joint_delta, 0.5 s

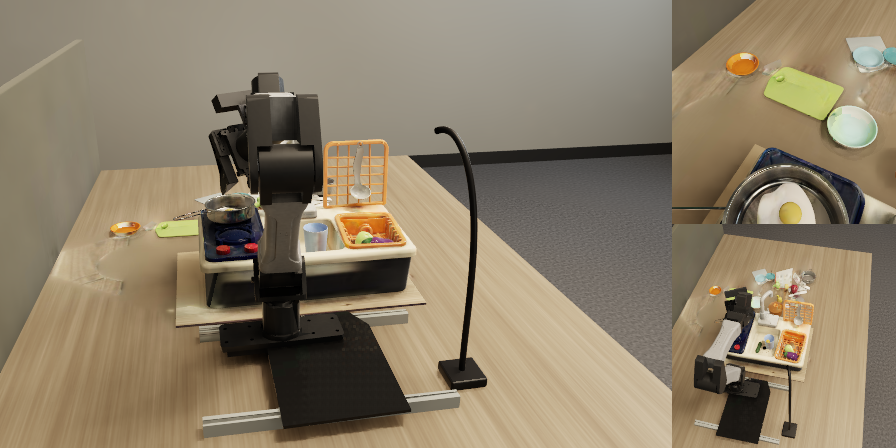R joints -4 55 45 -31 -25 -20, 274 42 192, 72 39 -58, 48 -88 0, 57. Camera -903 115 597, 90 -20 -38, -22 -98 1

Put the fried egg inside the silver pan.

R479530586399478463500
